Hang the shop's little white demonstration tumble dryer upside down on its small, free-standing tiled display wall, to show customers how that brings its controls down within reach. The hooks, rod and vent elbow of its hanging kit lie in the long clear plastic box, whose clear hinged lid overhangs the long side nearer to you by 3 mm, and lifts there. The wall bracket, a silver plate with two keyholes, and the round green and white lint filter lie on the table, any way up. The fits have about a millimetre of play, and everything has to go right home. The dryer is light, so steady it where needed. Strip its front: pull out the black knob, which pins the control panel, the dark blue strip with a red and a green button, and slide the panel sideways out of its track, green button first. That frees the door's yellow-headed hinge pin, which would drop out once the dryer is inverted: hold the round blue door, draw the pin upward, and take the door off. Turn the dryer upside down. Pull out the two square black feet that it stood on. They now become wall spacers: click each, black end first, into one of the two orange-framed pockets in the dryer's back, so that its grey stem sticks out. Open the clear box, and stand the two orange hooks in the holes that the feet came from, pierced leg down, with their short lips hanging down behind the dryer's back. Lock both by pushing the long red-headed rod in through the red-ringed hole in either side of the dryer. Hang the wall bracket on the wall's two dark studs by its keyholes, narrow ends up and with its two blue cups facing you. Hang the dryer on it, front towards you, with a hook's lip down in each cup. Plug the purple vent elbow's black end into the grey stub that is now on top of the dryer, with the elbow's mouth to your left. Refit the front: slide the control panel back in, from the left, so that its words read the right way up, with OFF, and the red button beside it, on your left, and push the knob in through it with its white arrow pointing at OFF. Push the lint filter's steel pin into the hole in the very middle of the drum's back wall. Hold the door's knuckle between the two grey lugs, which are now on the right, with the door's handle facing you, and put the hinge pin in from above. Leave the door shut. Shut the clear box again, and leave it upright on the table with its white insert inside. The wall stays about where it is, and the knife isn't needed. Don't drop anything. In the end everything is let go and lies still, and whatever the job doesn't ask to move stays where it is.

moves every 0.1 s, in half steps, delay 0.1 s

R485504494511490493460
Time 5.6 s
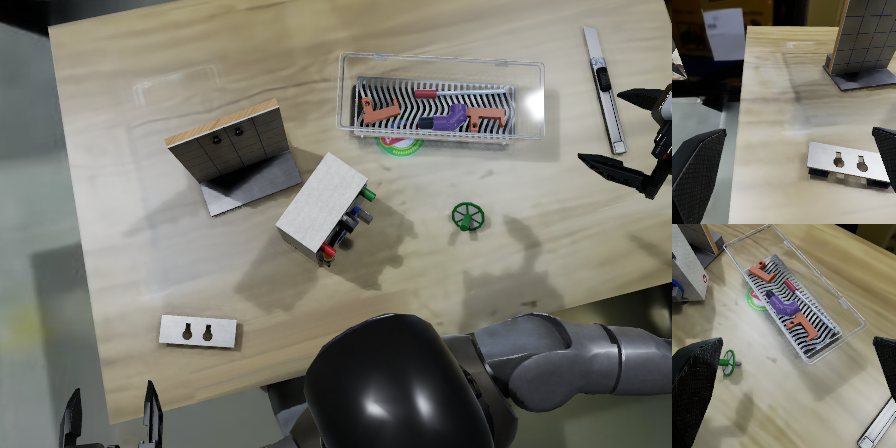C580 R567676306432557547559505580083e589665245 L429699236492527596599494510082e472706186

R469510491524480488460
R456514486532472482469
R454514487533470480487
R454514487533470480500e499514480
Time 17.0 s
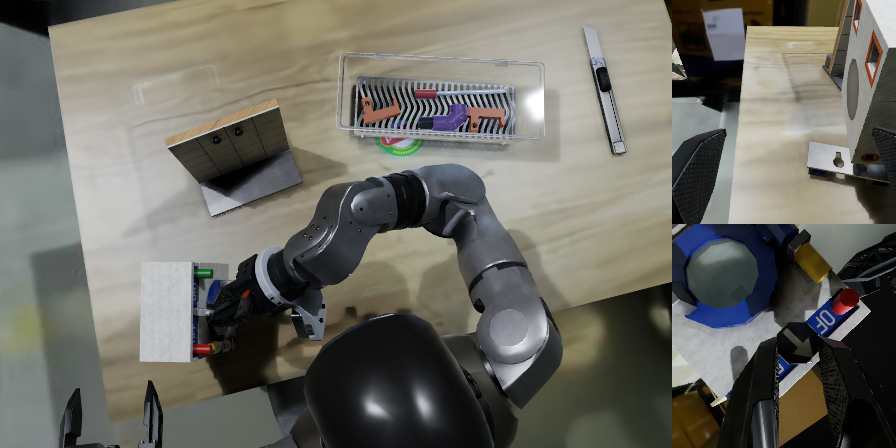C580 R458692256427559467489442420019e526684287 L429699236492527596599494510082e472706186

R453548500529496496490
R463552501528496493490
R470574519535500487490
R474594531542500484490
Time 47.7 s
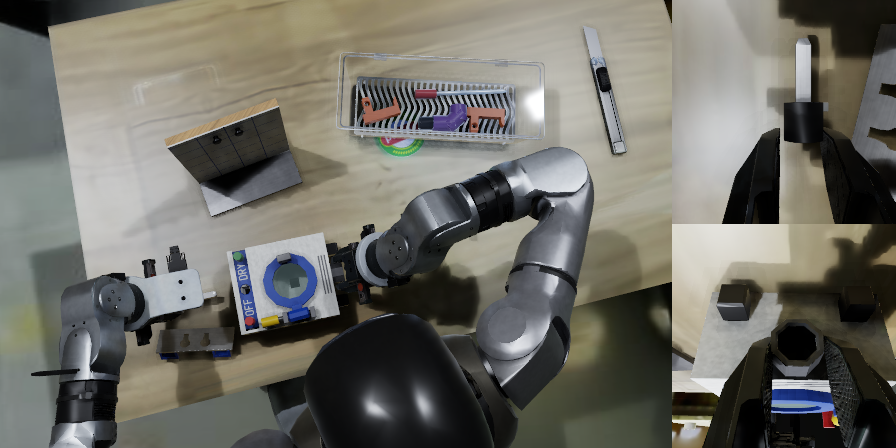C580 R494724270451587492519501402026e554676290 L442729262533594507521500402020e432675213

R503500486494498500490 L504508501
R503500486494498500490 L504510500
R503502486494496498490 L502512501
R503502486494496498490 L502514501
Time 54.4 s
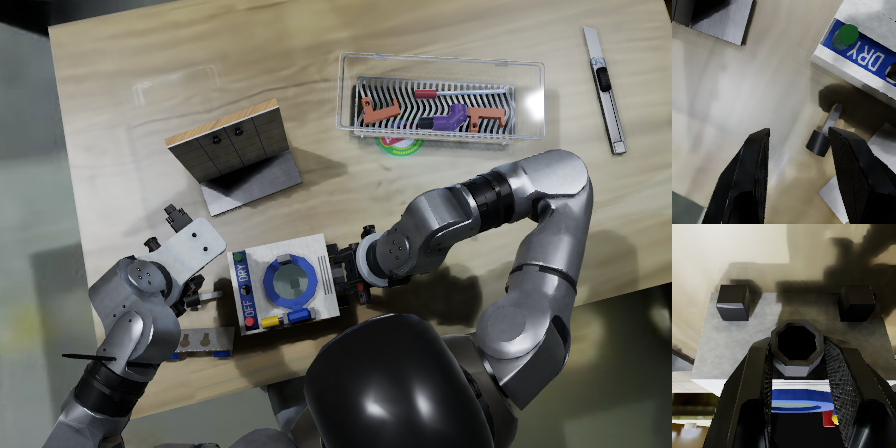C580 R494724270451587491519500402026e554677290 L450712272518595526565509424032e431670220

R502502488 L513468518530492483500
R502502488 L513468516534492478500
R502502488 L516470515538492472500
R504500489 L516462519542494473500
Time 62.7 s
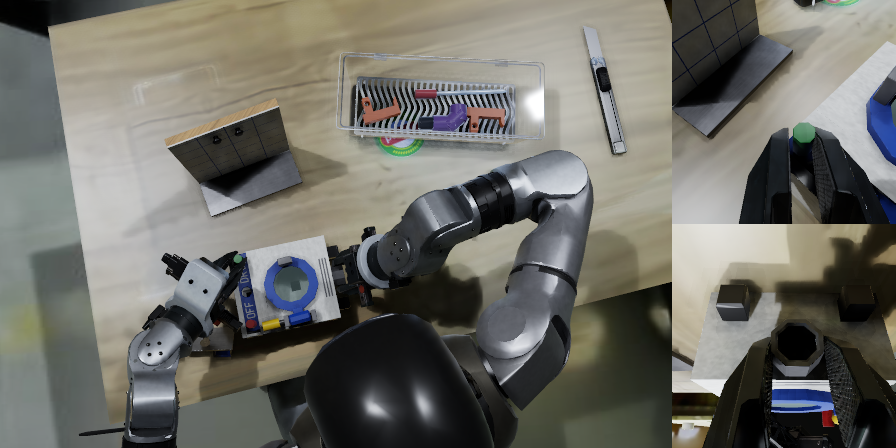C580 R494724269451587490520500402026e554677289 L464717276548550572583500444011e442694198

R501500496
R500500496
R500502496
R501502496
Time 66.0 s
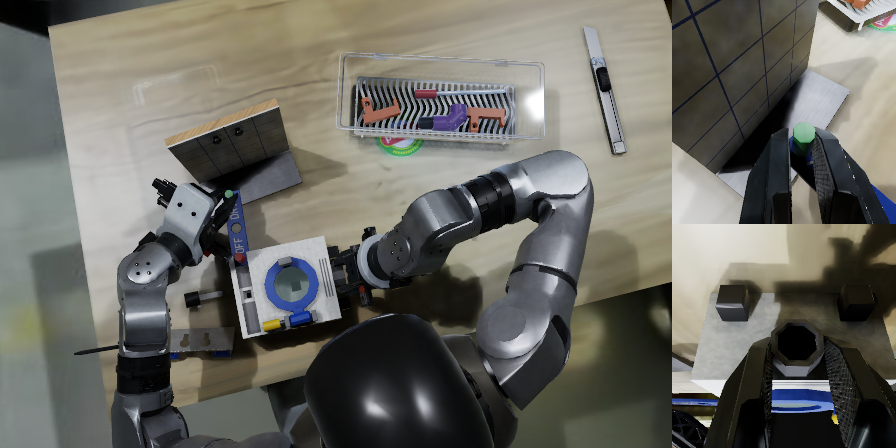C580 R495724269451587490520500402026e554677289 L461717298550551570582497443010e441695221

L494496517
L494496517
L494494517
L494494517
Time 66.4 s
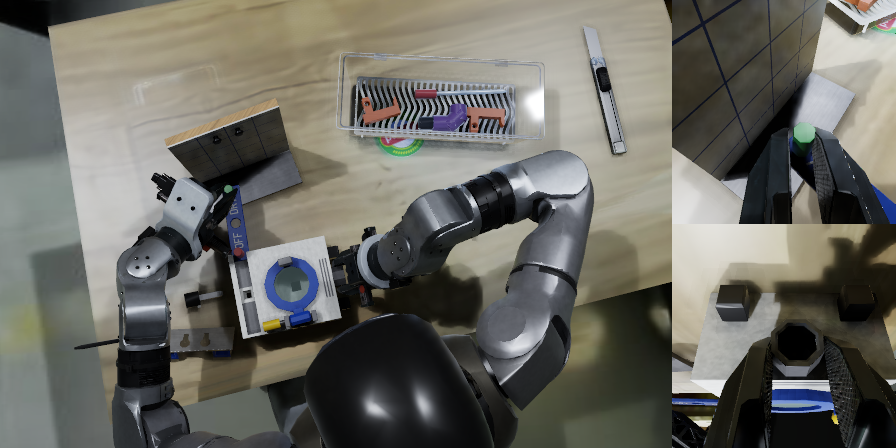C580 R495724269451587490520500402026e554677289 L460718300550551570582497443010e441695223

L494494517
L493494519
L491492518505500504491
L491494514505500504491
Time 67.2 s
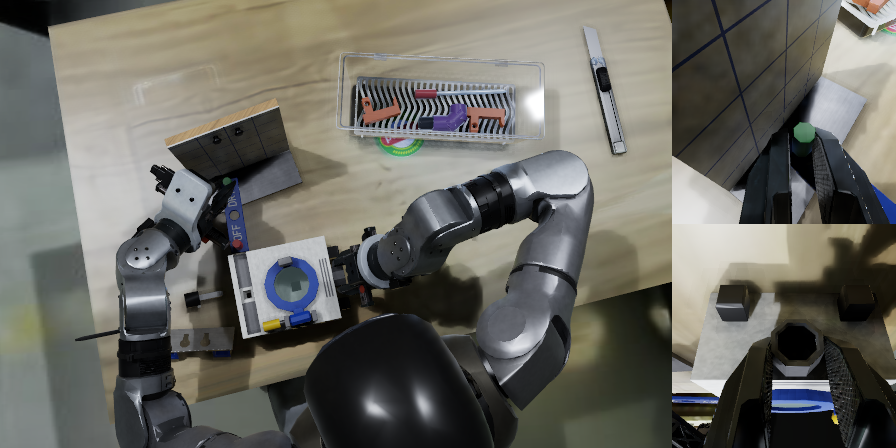C580 R495724269451587490520500402026e554677289 L460718303549551571583498444010e441695225

L495492507
L495490507
L495492507
L495492507
L495490507
L495490507
L495490507
L495490507
L491480507
L488470508
L486464508
L479470499497494501491
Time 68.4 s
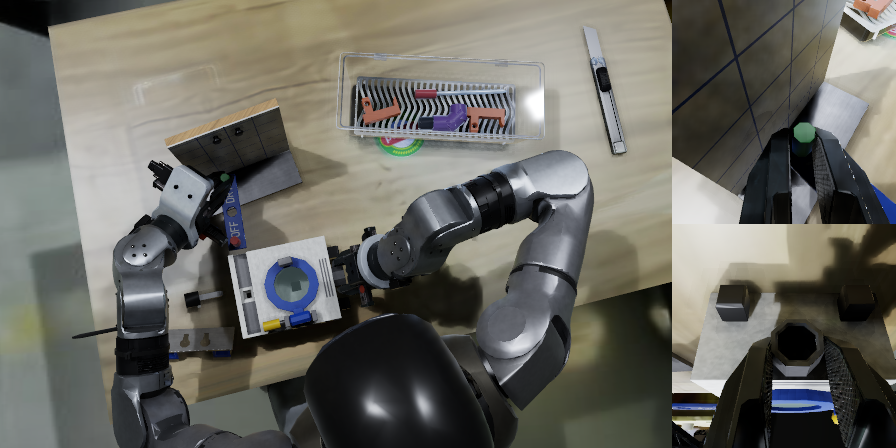C580 R495724269451587490520500402026e554677289 L459716304549551571582500443010e441694226

L477480487496488499491
L473484481494486498491
L473484481494484498491
L471486481494484500491
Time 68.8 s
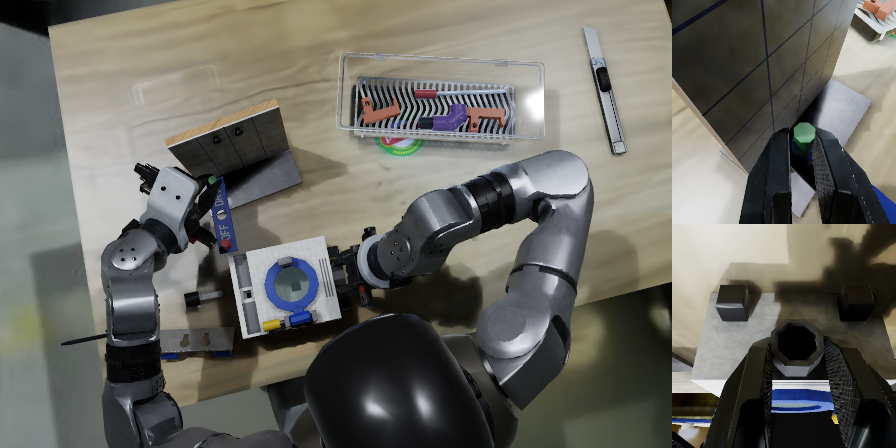C580 R495724269451587490520500402026e554677289 L455713302545554572585498448010e439692224

L474492479496484499491
L472494479498482499491
L472496479498482499491
L470494478497480501491
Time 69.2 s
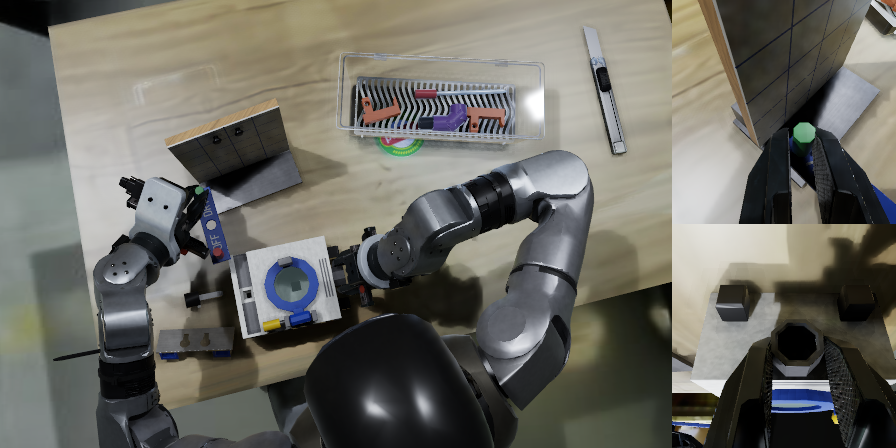C580 R495724269451587490520500402026e554677289 L451713298538556574590497456010e438692221

L470494478497480501491
L477494483500486500491
L477496483502484501491
L475498482504482501491
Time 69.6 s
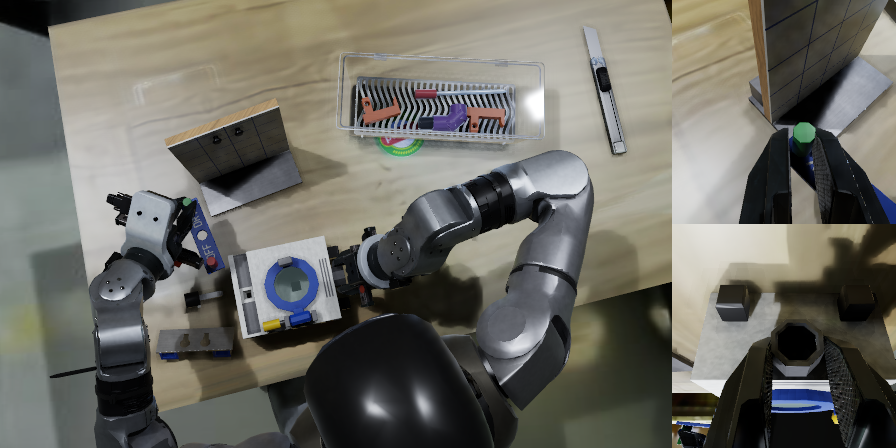C580 R495724269451587490520500402026e554677289 L447713295530558576594496465010e438693217

L472500479503478503491
L469498480503478503491
L472496483504482501491
L474498484506482502491
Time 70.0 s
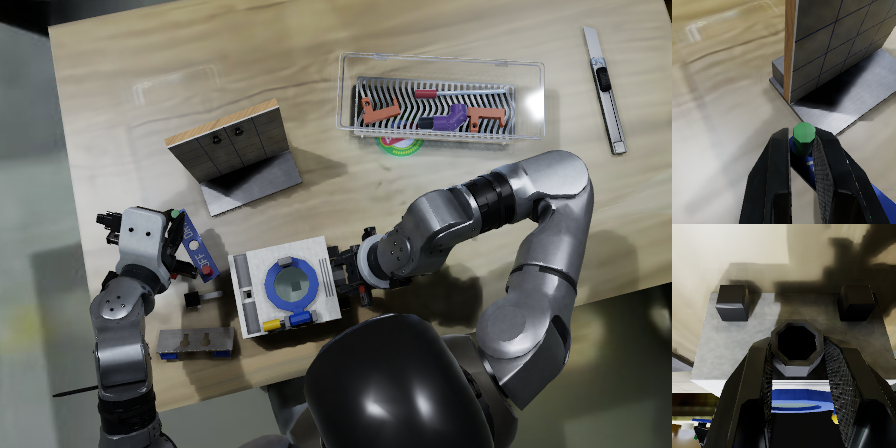C580 R495724269451587490520500402026e554677289 L443714291520558579597498477011e440694213

L474502484506478502491
L473504481507476503491
L471504481507476503491
L468504482507476503491
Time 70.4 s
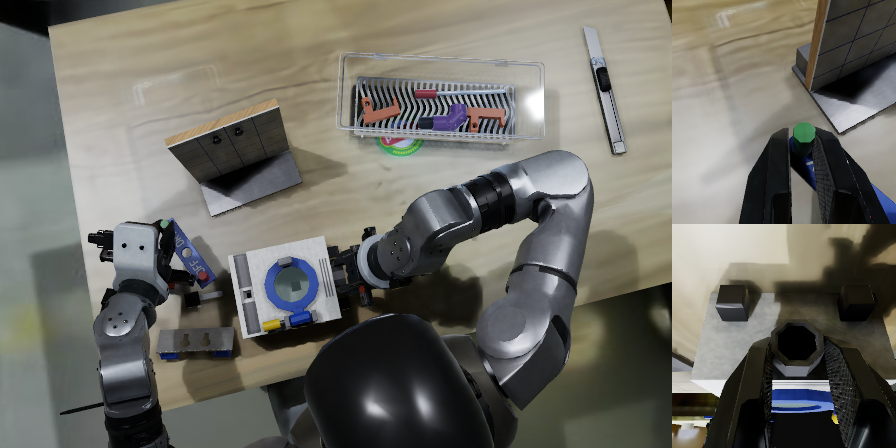C580 R495724269451587490520500402026e554677289 L439716288509556582599500489011e442697209

L469504486508474501491e527526485
L467506486507472503491e528528487
L468508484505474504491
L464512482502474505491
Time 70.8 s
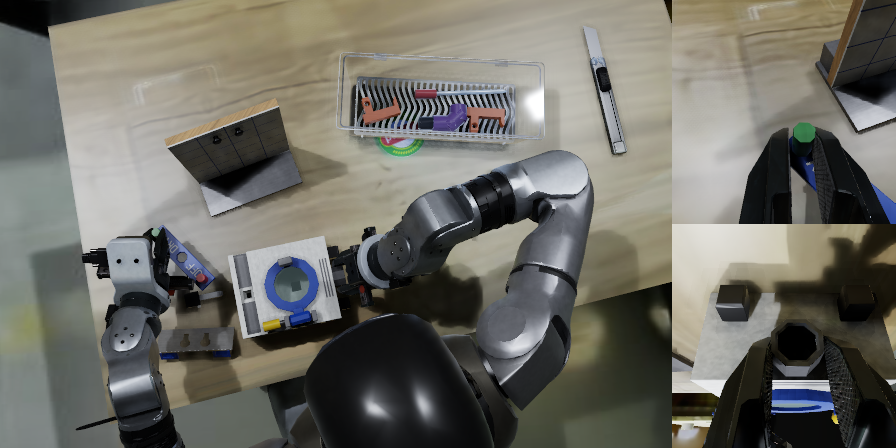C580 R495724269451587490520500402026e554677289 L435717286498553585600498503011e446701206

L467514486503474503491
L467516486503472503491
L471512487503476503491
L470514489503478503491
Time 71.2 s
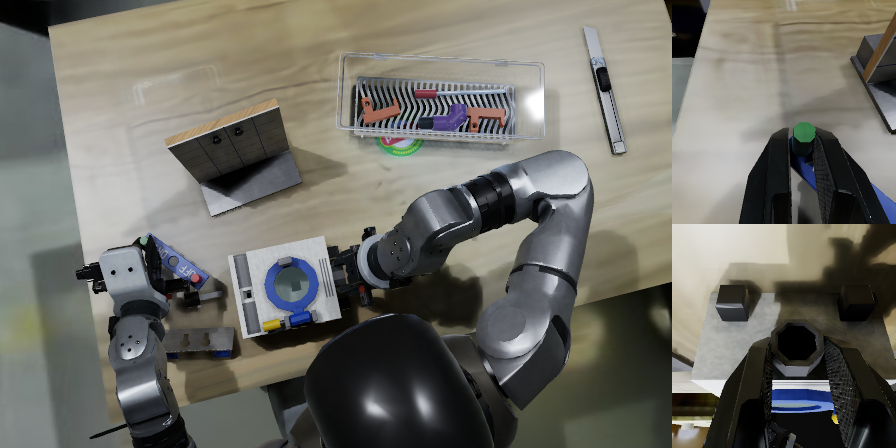C580 R495724269451587490520500402026e554677289 L430720283485551585598499518011e450704205

L472514489501476503491
L470518489499476502491
L473520488497476501491
L479518488497482501491
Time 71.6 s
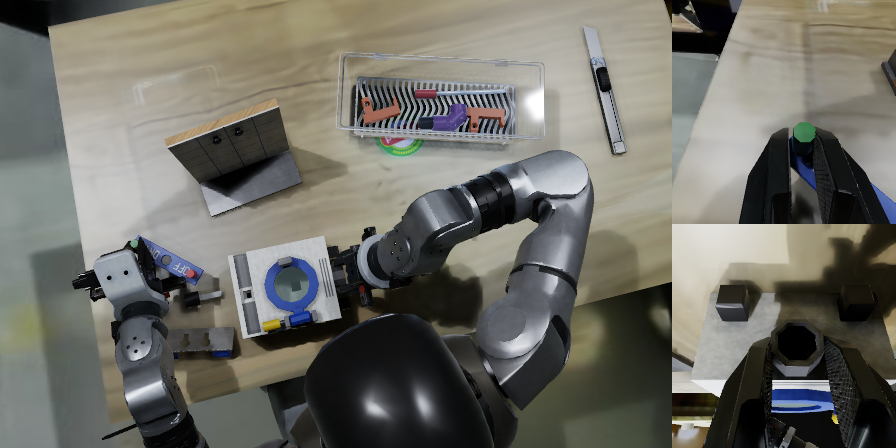C580 R495724269451587490520500402026e554677289 L426721283474550583595499531011e453707205

L485518490497486501491
L484518492499490502491
L486520493497490501491
L490520492497490501491
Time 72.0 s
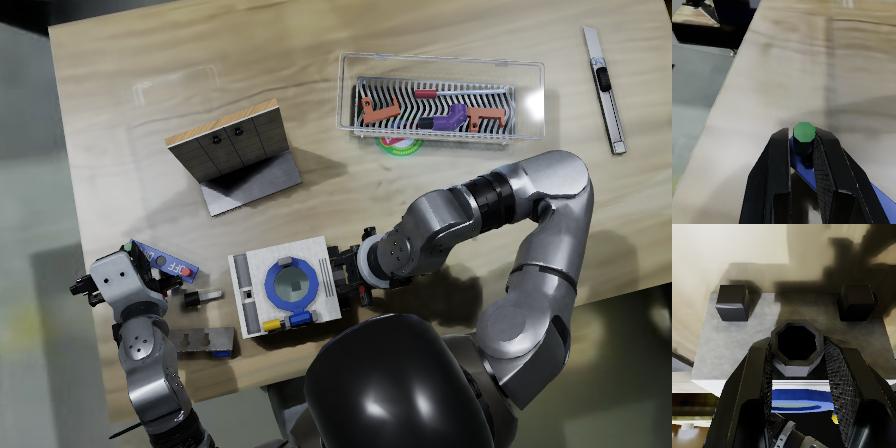C580 R495724269451587490520500402026e554677289 L423724282468550580592499538011e455708206

L494520493498492499491
L493518495498492499491
L493518495497494501491
L496516494
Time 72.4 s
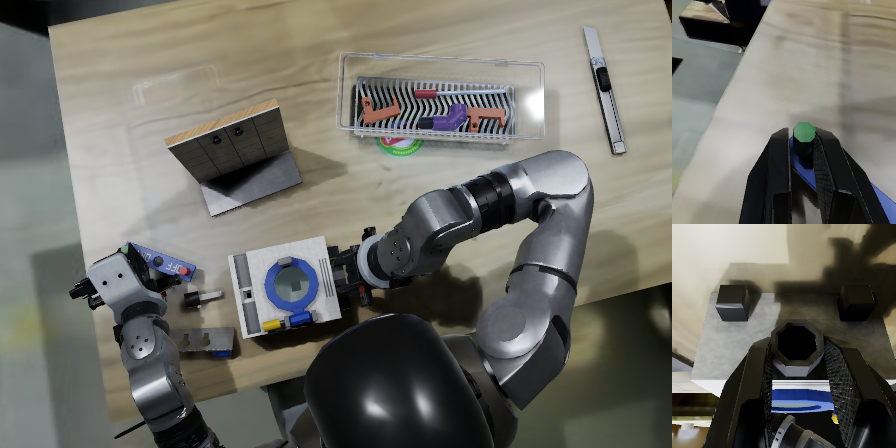C580 R495724269451587490520500402026e554677289 L422726281464550579590498543011e457709206

L499512497
L501516496497498501491
L503518497
L503518497
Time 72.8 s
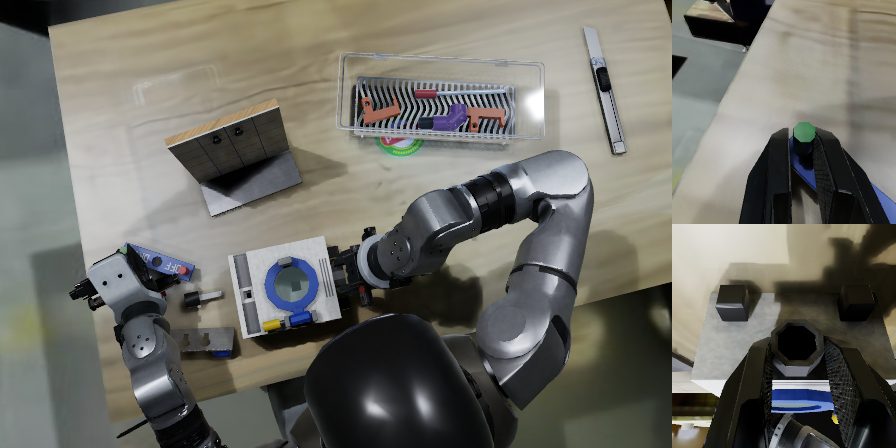C580 R495724269451587490520500402026e554677289 L421727281462550578590498544011e457709206

L501518496
L502520494
L503520497
L503518497
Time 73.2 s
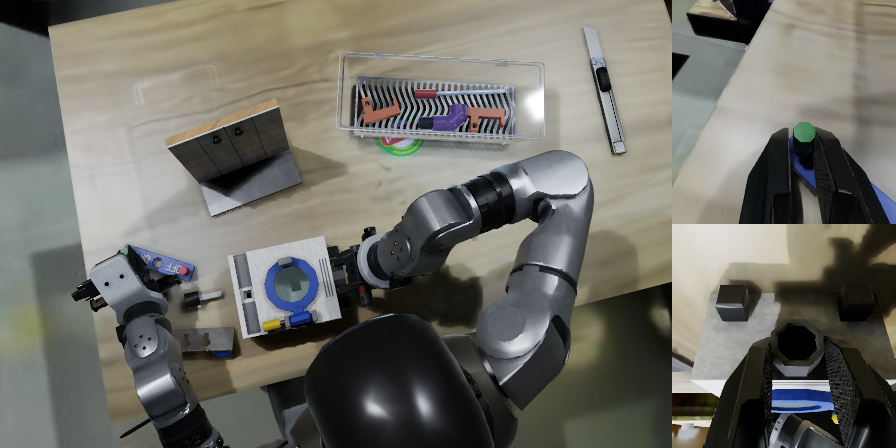C580 R495724269451587490520500402026e554677289 L420729281461550577589499545011e458709206

L505514498
L505510498
L506510496
L506510496
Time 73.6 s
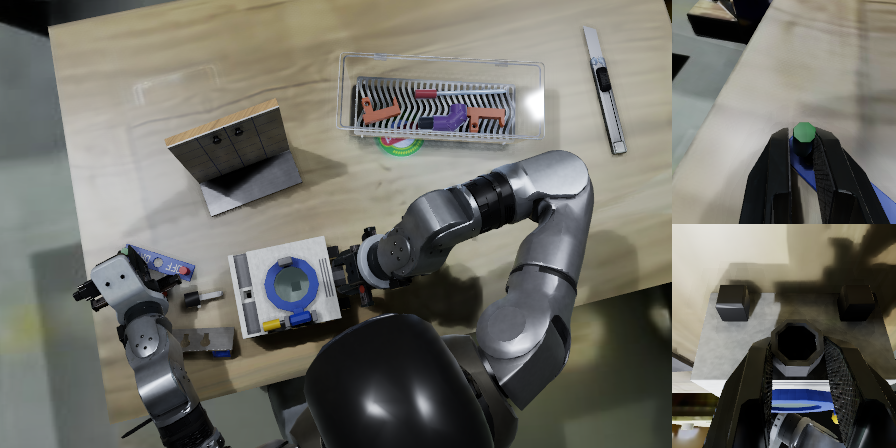C580 R495724269451587490520500402026e554677289 L420730281461549578589499545011e458709206

L506510496
L506510496
L506510496
L506510496
L506510496
L506510496
L506510496
L506510496
L506510496
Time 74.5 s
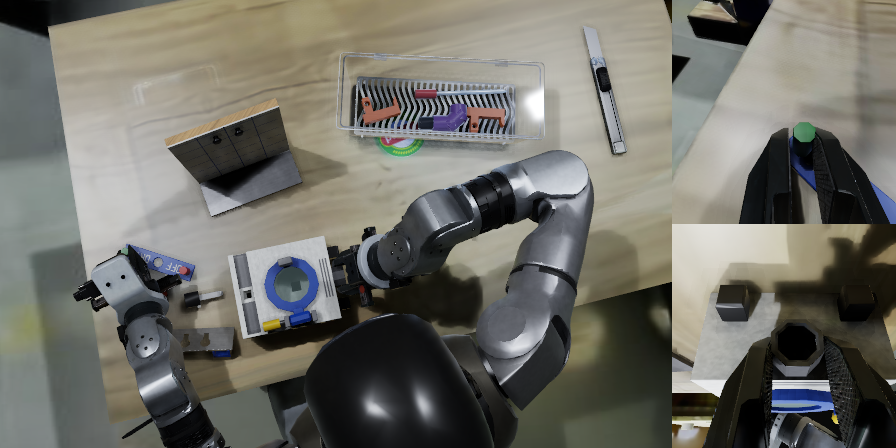C580 R495724269451587490520500402026e554677289 L420730281461549578589499545010e458709205

L505510498
L503508497
L501506496
L503506497
L503506497
L503506497
L501506496
L501506496
L503506497
L503506497
L503506497
L503506499499500497514
L501506498499500497514
L501506498499500497511
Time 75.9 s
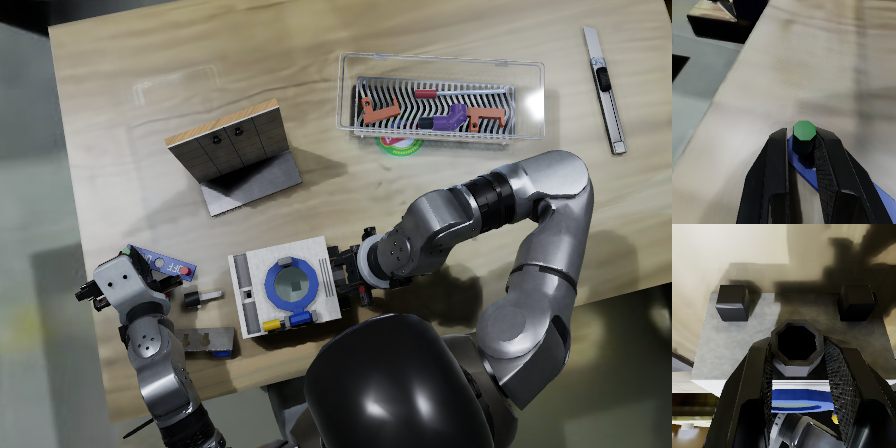C580 R495724269451587490520500402026e554677289 L421731281462550577589499545017e458709205

L495494502
L496494500
L495494502
L495494502
L495494502
L495494502
L495494502
L496494500
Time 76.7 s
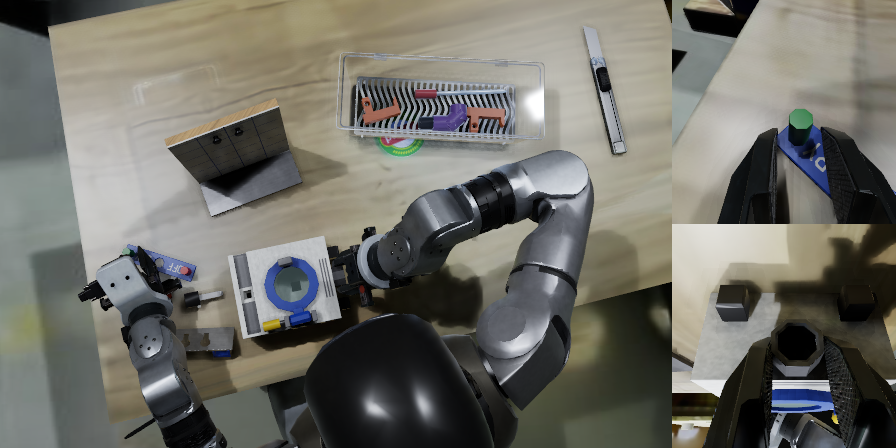C580 R495724269451587490520500402026e554677289 L422732281462551577589499545023e459710205

L496494500
L497494501
L496494500
L496494500
L496494500
L496494500
L496494500
L497494501
L497496501
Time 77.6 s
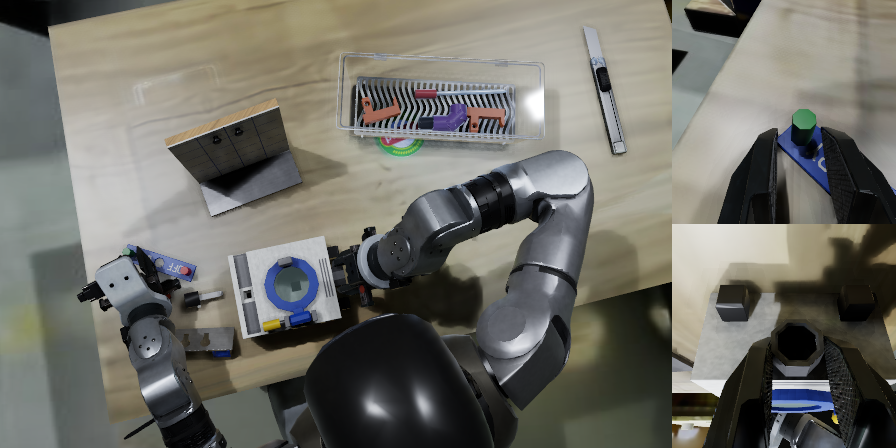C580 R495724269451587490520500402026e554677289 L421732280462551577589499545023e459710205

L499496502
L499496502
L499496502
L499496502
L499496502
L499496502
L499496502
L499496502
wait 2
L505490493
L507482486
L512480479
L513482477
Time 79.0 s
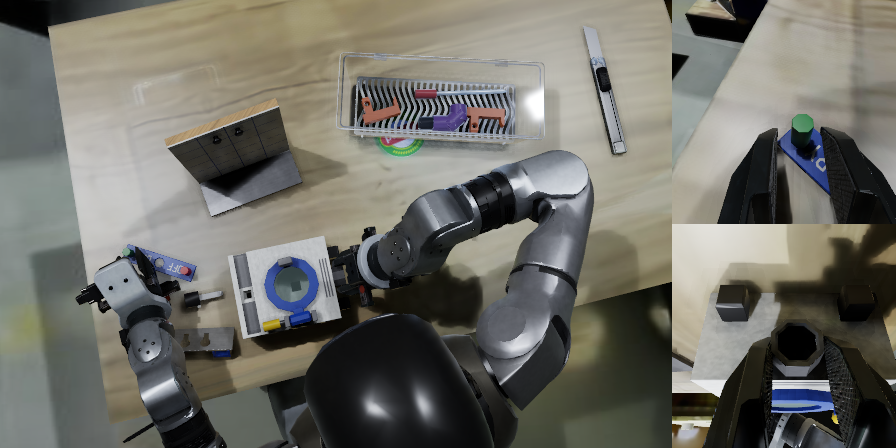C580 R495724269451587490520500402026e554677289 L422730279462550578589499545023e459709204

L515482476498504499500
L515480476
L517480477498506499500
L518480479
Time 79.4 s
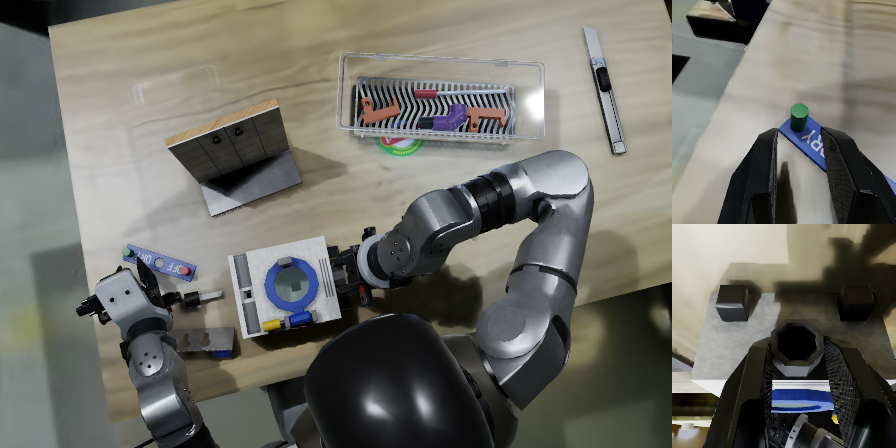C580 R495724269451587490520500402026e554677289 L424726276462550578590500543023e459708200

L524484481499516497500
L530490483497526497500
L528494487497528497500
L531490492499532497500
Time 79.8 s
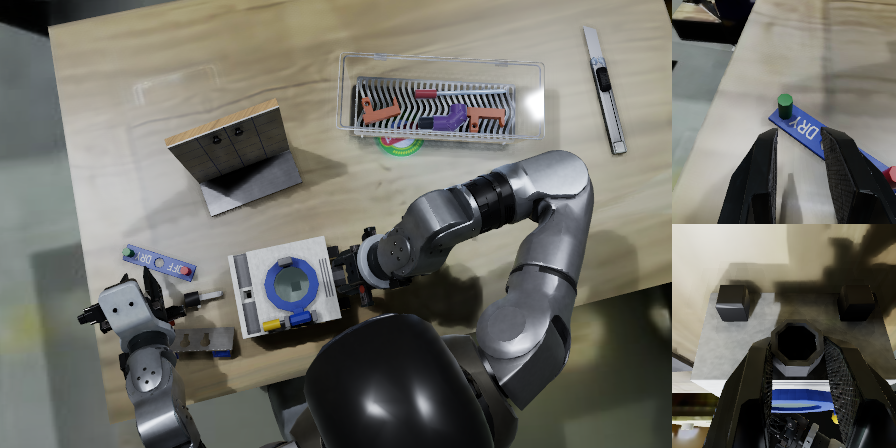C580 R495724269451587490520500402026e554677289 L427723273471551581594501534023e458706196

L533490491499534497500
L527492491498528499500
L527492491498528499500
L528492489496532500500
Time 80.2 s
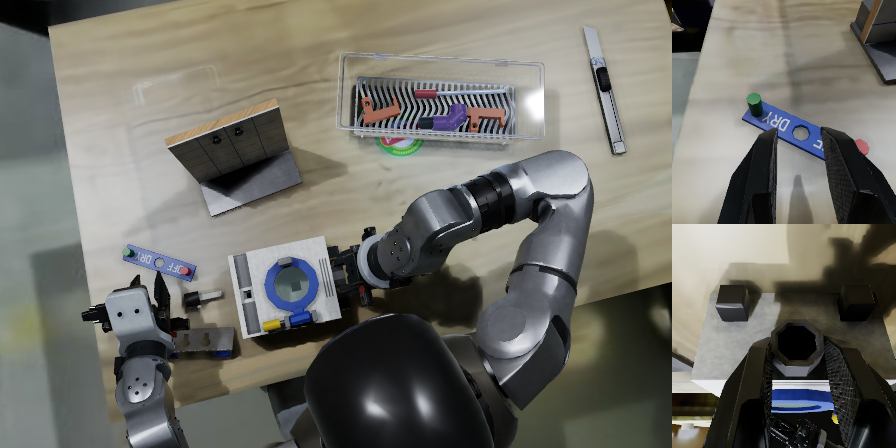C580 R495724269451587490520500402026e554677289 L432721271486552584599501516023e454702192

L523496489496528500500
L523496489494528500500
L525496486494530500500
L518498485494526500500
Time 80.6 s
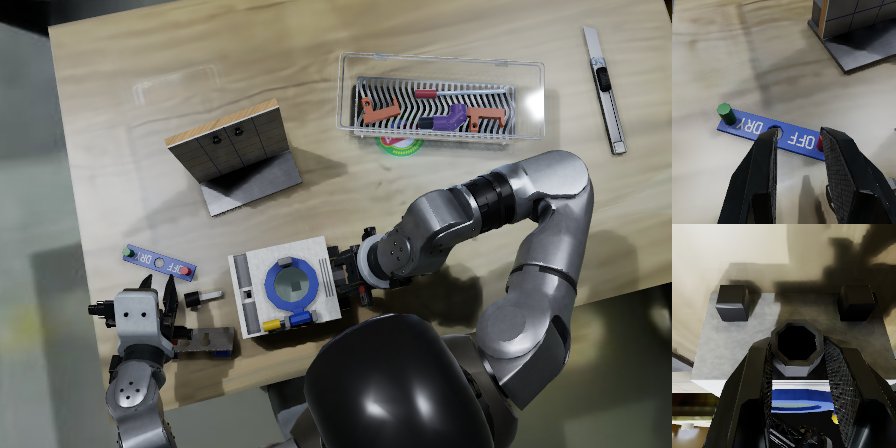C580 R495724269451587490520500402026e554677289 L437719270502554584600503496023e451698190

L518498485494526500500
L518496485493530502500
L514498486493524502500
L514500486493524502500
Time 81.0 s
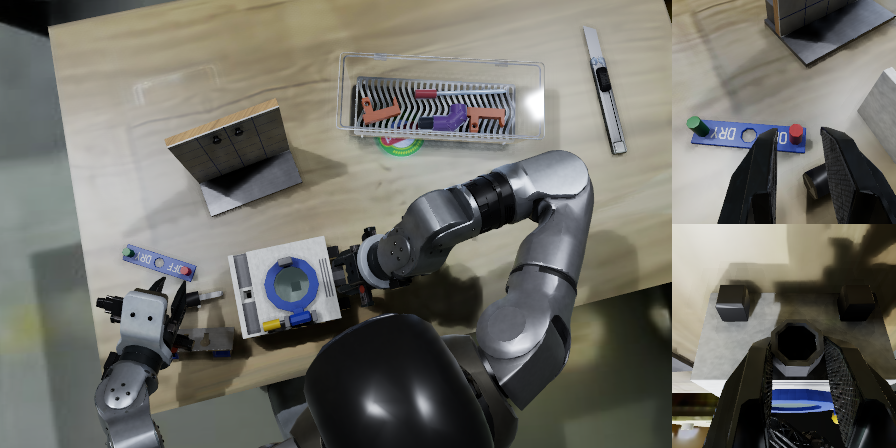C580 R495724269451587490520500402026e554677289 L442717269518556581597503476023e447693189

L519502484490528503500
L512502485490524503500
L515500484490526503500
L518498485490528503500
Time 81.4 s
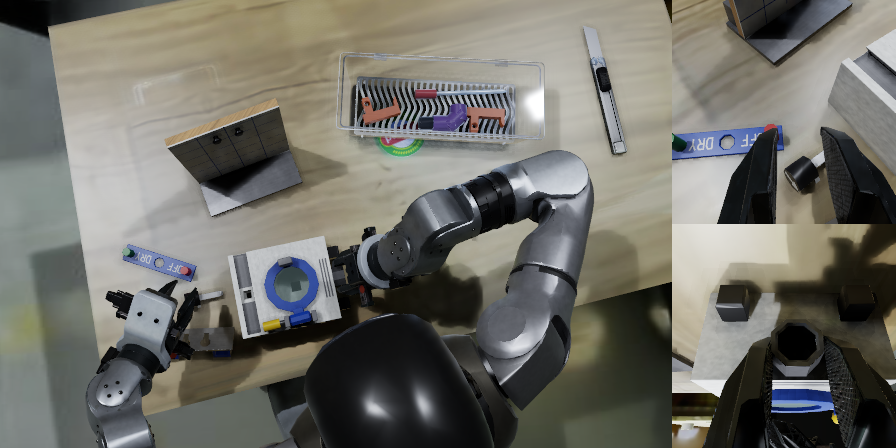C580 R495724269451587490520500402026e554677289 L446716267531559575592503460023e445690189

L514500486492524504500
L514500486493524502500
L517500483492528504500
L512500485492524504500
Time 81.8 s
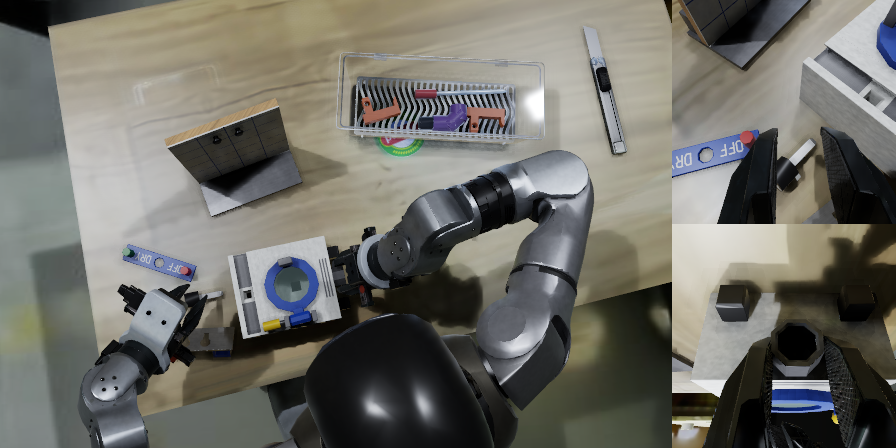C580 R495724269451587490520500402026e554677289 L451715264542562566583503444023e442687190

L514500486492526504500
L516498485492528504500
L512500485492524504500
L513500483493524502500
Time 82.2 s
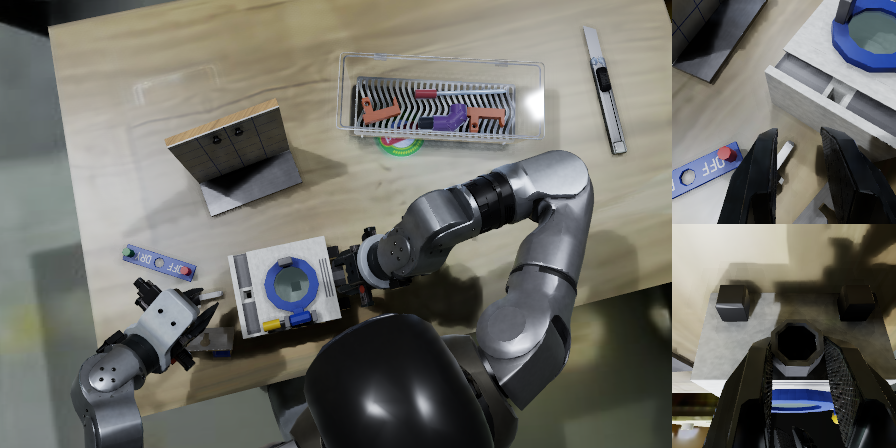C580 R495724269451587490520500402026e554677289 L455713262552565555571503429023e440684192

L515500482493526502500
L515498484495524502500
L514500486495524502500
L512500485495522502500
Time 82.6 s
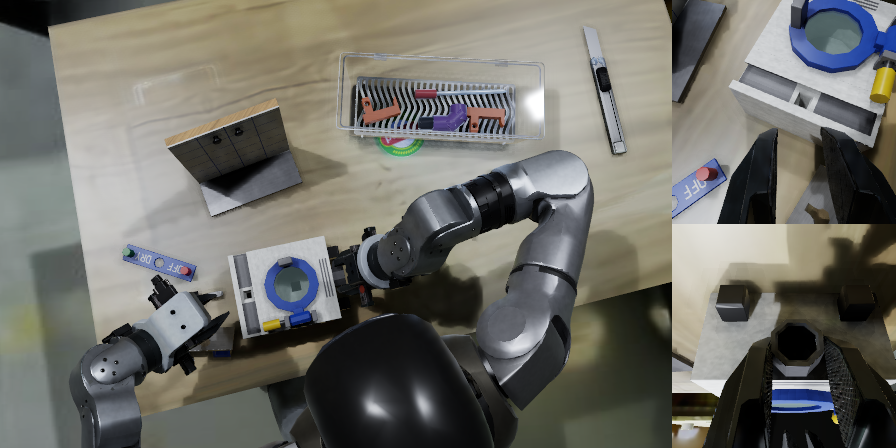C580 R495724269451587490520500402026e554677289 L459712260560567544558501418023e438682194

L512500485494522504500
L507502488495516502500
L506502489495514502500
L508502490496514500500
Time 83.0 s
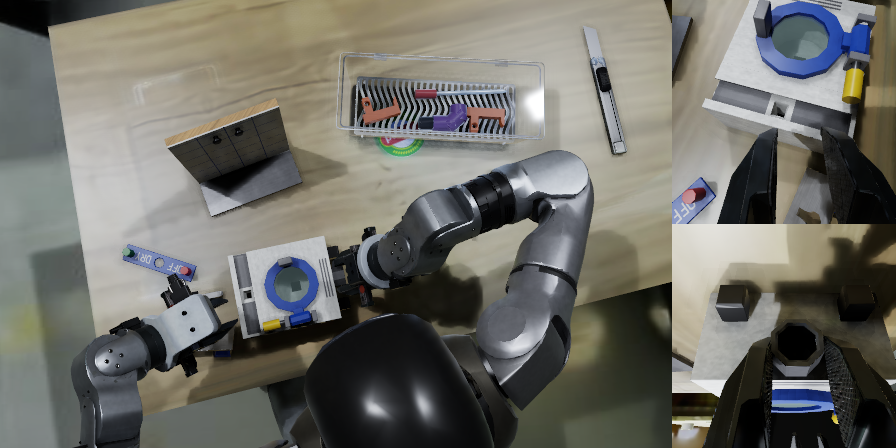C580 R495724269451587490520500402026e554677289 L462712257565568534545501411023e437681196

L506500489497514503500
L506500489497512501500
L504500491497510501500
L505500493497510501500e493480506
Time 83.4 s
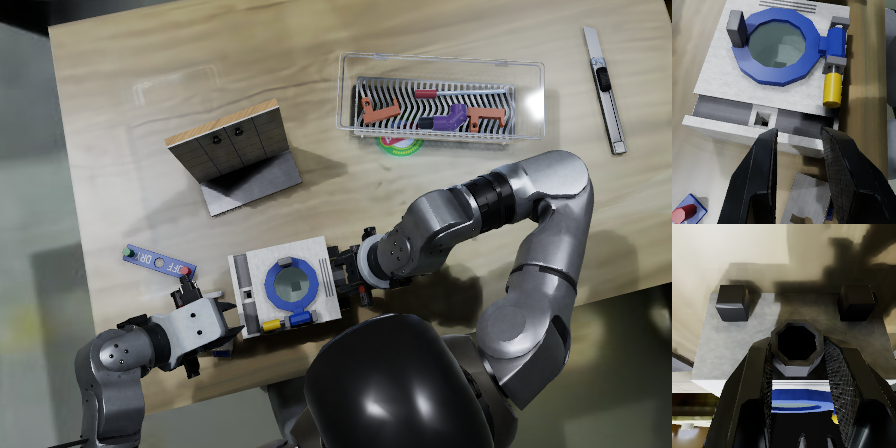C580 R495724269451587490520500402026e554677289 L465711256567569526537500407023e436680197

L501502496497506501500e492476504
L501500496498504499500
L505498498499504497500
L503498497500506500500
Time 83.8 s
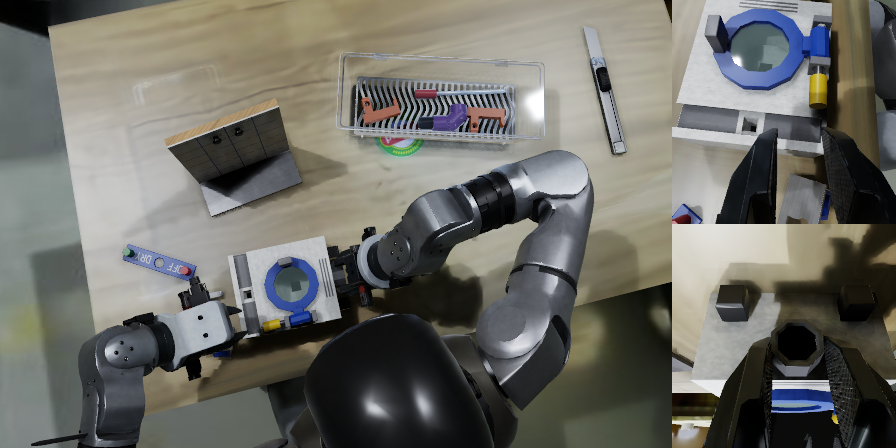C580 R495724269451587490520500402026e554677289 L466712254568571521530499405023e435678198

L504498495500506500500
L504498495498508499500
L504498495498508499500e496484505
L504500495500508500500e496482505
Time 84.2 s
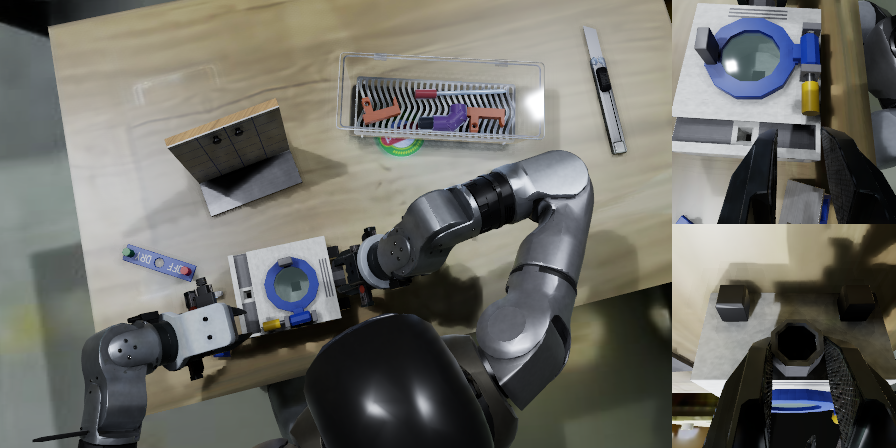C580 R495724269451587490520500402026e554677289 L467711253569571518525500403023e435677199

L505500493499506497500
L505498498499504497500
hold
hold
